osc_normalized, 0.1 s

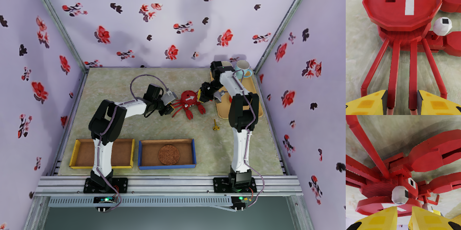R 452 -161 82, 3 49 -87, -100 7 1, 14. L 422 -1 44, 36 -65 -67, -89 -46 -3, 29. Camera -174 2 949, 51 -1 -86, -1 -100 1

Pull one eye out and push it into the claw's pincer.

[-0.001, 0.001, 0.004, 0.000, -0.005, 0.000, 0.91, 0.000, 0.000, -0.002, 0.001, 0.002, -0.006, 0.61]
